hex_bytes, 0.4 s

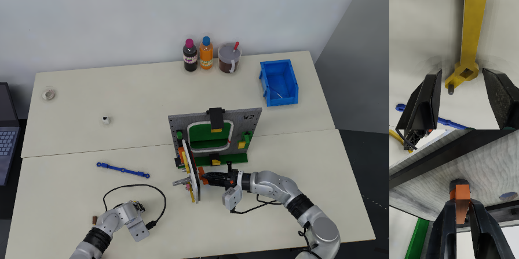R 15 831 248, -95 25 16, -14 -87 48, 11. L -228 1002 189, -10 97 24, -88 3 -48, 39. Camera 1017, -2 90 44, 100 2 0

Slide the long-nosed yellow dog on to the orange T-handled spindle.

800800800800800800FFF7FF804806800800800851
